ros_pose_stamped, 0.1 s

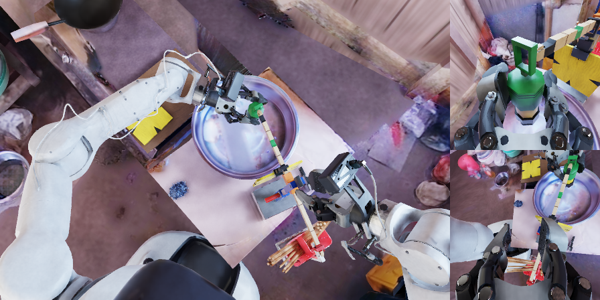R 399 -92 452, 4 83 -56, 94 -22 -26, 40. L 547 80 283, 21 -97 -12, -97 -20 -13, 44. Camera 236 -1 1176, 19 12 -97, 51 -86 0
right_pose: {position: {x: 0.3992, y: -0.0921, z: 0.4523}, orientation: {x: -0.729, y: -0.499, z: -0.282, w: 0.374}}
right_gripper: {position: 0.0397}
left_pose: {position: {x: 0.5468, y: 0.0796, z: 0.2825}, orientation: {x: 0.554, y: -0.505, z: 0.541, w: 0.381}}
left_gripper: {position: 0.0439}

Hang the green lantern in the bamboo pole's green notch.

right_pose: {position: {x: 0.3992, y: -0.0920, z: 0.4526}, orientation: {x: -0.729, y: -0.499, z: -0.282, w: 0.374}}
right_gripper: {position: 0.0402}
left_pose: {position: {x: 0.5378, y: 0.0684, z: 0.2779}, orientation: {x: 0.552, y: -0.503, z: 0.540, w: 0.389}}
left_gripper: {position: 0.0000}
